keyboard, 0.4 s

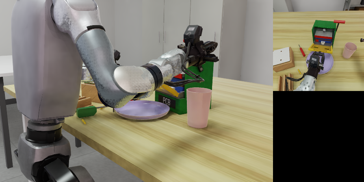R 214 41 751, 78 -25 58, -59 1 80, 0. L -6 142 898, 91 5 40, -40 1 91, 41. Camera 291, 0 22 97, 100 0 0

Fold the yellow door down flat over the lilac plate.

L> a7 f27 s4 x41
